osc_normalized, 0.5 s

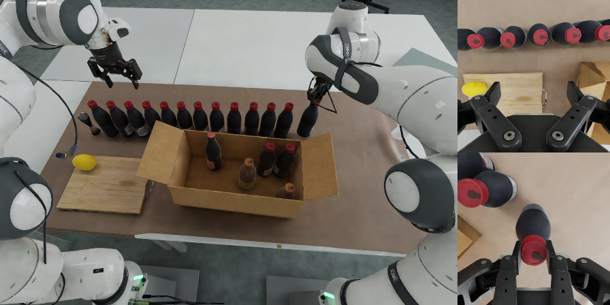R 641 -286 220, -2 -3 -100, 69 -72 1, 32. L 556 399 333, -1 1 -100, -2 -100 -1, 87. Camera -7 -3 871, 52 5 -85, 7 -100 -1

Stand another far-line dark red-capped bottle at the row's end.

[-0.004, 0.052, -0.096, -0.008, 0.003, -0.005, 0.99, 0.000, 0.000, 0.000, 0.000, 0.000, 0.000, -1.00]
